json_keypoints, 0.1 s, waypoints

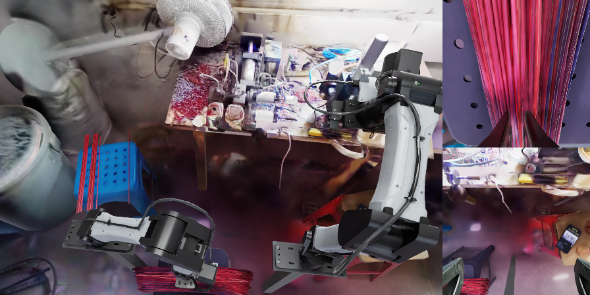R 276 -348 308, 46 1 -89, 1 -100 -1, 98. L -44 59 -234, 1 3 -100, -100 -4 -1, 13. Camera -192 -46 838, 55 3 -83, 10 -99 3
{"right": {"points": [220.6, -349.9, 414.5, 275.2, -289.2, 308.6, 276.2, -407.3, 307.2]}, "left": {"points": [-45.4, 55.6, -114.6, -61.0, 58.6, -234.7, -27.6, 60.0, -234.3]}}

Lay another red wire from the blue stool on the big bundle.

{"right": {"points": [220.5, -349.9, 414.5, 275.1, -289.1, 308.6, 276.2, -407.3, 307.2]}, "left": {"points": [-9.8, 75.2, -85.4, -31.6, 87.2, -203.9, 0.6, 92.6, -204.8]}}
